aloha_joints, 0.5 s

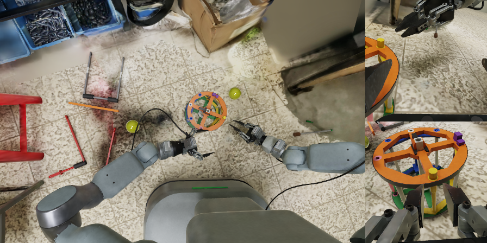R joints 7 43 -125 98 56 44 26, 326 -123 170, 51 70 -50, 80 -60 -1, 24. L joints 47 -38 48 -87 -45 -28 30, 244 -11 200, 15 -97 -20, -95 -20 25, 100. Camera 293 200 1105, 5 -9 -100, -1 -100 9
[0.818, -0.671, 0.844, -1.526, -0.779, -0.487, 0.524, 0.99, 0.115, 0.752, -2.179, 1.708, 0.977, 0.762, 0.452, 0.24]

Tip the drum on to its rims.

[0.757, -0.575, 0.842, -1.826, -0.629, -0.020, 0.193, 0.44, 0.415, 0.674, -2.345, 1.840, 1.017, 0.306, 0.321, 0.50]
